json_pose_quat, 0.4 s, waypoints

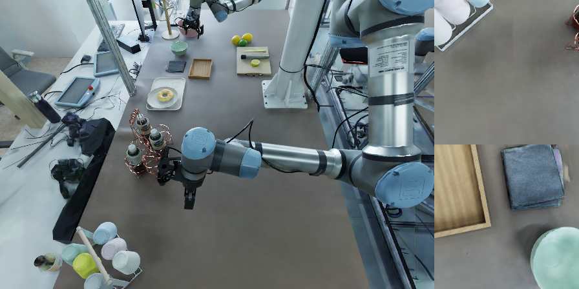R 615 -437 157, 20 -7 -98, 95 -24 22, 87. L 480 808 287, 21 0 -98, 3 -100 1, 88. Camera 351 1114 1009, 5 -58 -82, -100 -4 -3
{"right": {"position": [0.615, -0.437, 0.157], "rotation": [0.091, 0.785, 0.610, 0.059], "gripper": 0.087}, "left": {"position": [0.480, 0.808, 0.287], "rotation": [0.004, 0.994, 0.017, 0.104], "gripper": 0.088}}

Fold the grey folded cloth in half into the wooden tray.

{"right": {"position": [0.610, -0.347, 0.152], "rotation": [0.092, 0.711, 0.692, 0.088]}}
